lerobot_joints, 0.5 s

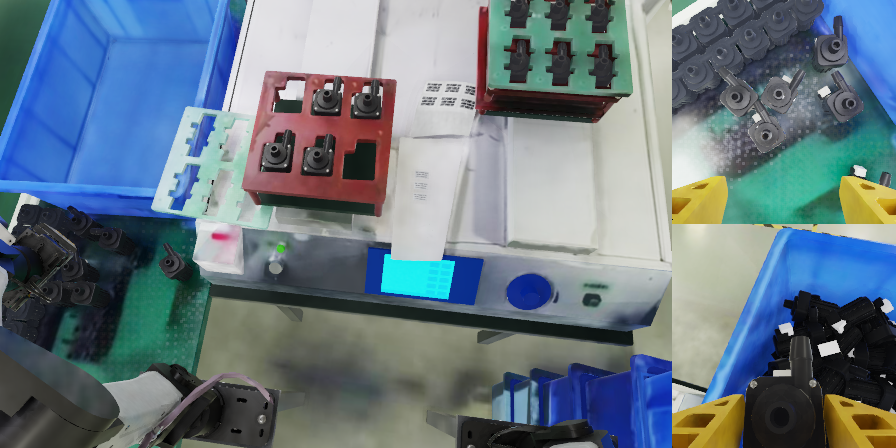R joints -70 52 66 -58 3 3, 80 -471 440, 20 -69 -70, -96 -28 0, 40. L joints 58 83 45 -26 0 0, 168 503 223, 22 36 -90, 85 -53 0, 56. Camera 54 6 880, 32 9 -94, 13 -99 -6
{"right_j1.pos": -70.4, "right_j2.pos": 52.4, "right_j3.pos": 65.7, "right_j4.pos": -58.1, "right_j5.pos": 2.9, "right_j6.pos": 3.0, "right_grip.pos": 42, "left_j1.pos": 58.0, "left_j2.pos": 83.3, "left_j3.pos": 44.8, "left_j4.pos": -26.3, "left_j5.pos": 0.3, "left_j6.pos": -0.1, "left_grip.pos": 60}

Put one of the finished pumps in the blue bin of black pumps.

{"right_j1.pos": -76.7, "right_j2.pos": 52.2, "right_j3.pos": 65.9, "right_j4.pos": -55.4, "right_j5.pos": 0.8, "right_j6.pos": 0.6, "right_grip.pos": 0, "left_j1.pos": 58.0, "left_j2.pos": 83.3, "left_j3.pos": 44.8, "left_j4.pos": -26.3, "left_j5.pos": 0.3, "left_j6.pos": -0.1, "left_grip.pos": 60}
